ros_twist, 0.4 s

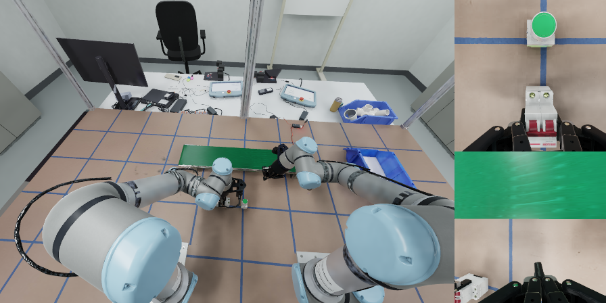R 434 -107 102, 4 38 -92, 2 -93 -38, 0. L 321 106 44, 0 0 -100, -100 0 0, 37. Camera -69 71 933, 62 3 -78, 7 -100 2

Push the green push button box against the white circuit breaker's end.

right_twist: {linear: {x: -0.182, y: 0.078, z: -0.091}, angular: {x: 0.33, y: 0.07, z: 0.00}}
right_gripper: {position: 0.000}
left_twist: {linear: {x: 0.001, y: 0.000, z: 0.001}, angular: {x: 0.00, y: 0.00, z: 0.00}}
left_gripper: {position: 0.000}
